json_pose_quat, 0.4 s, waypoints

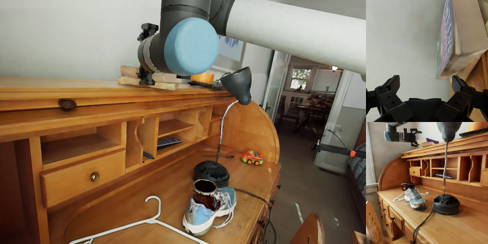R 860 187 503, 90 -43 0, 0 0 -100, 85. Camera 446 536 465, 56 -79 -25, -80 -59 11
{"arm": {"position": [0.860, 0.187, 0.503], "rotation": [0.378, -0.380, 0.598, -0.596], "gripper": 0.085}}

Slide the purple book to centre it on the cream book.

{"arm": {"position": [0.811, 0.223, 0.505], "rotation": [0.380, -0.378, 0.597, -0.596]}}
